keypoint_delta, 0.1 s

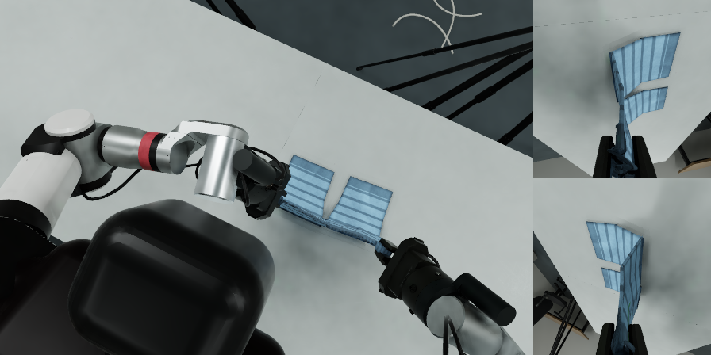R 242 934 53, -12 88 46, -41 38 -83, 12. L 23 938 163, 24 97 7, 45 -17 88, 12. Camera 1131, 0 98 21, 100 0 0

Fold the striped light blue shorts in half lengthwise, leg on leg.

R481532455493507485502497504 L481532462486505476497499497
